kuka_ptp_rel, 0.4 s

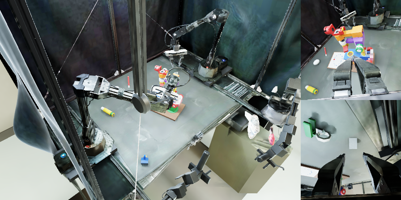R joints -68 -6 46 16 60 46, 183 -333 71, -23 15 -96, -53 -85 -1, 40. L joints -43 4 16 73 77 -91, -109 58 270, 61 -71 -35, -79 -55 -26, 0. Camera -682 661 1017, 54 -46 -71, -66 -75 0

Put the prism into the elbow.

R: PTP_REL {A1 0.01, A2 -0.03, A3 -0.02, A4 -0.03, A5 0.04, A6 0.13}
R: GRIP(39.4)
